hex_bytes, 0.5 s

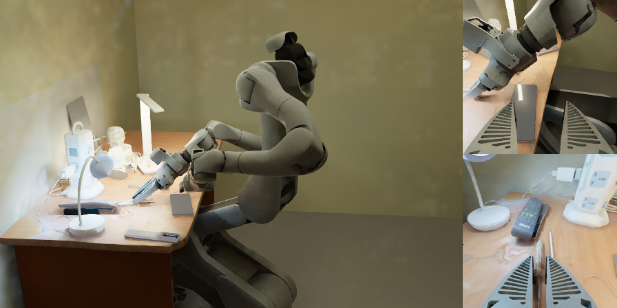R -357 792 1679, -77 62 -15, -19 0 98, 24. L -129 725 1619, -14 58 81, 99 1 17, 93. Base. Camera 818, 0 34 94, 100 0 0

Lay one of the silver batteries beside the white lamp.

921A1462B7BE84381DAE66557DB5C07FC7FA7F6370800800800
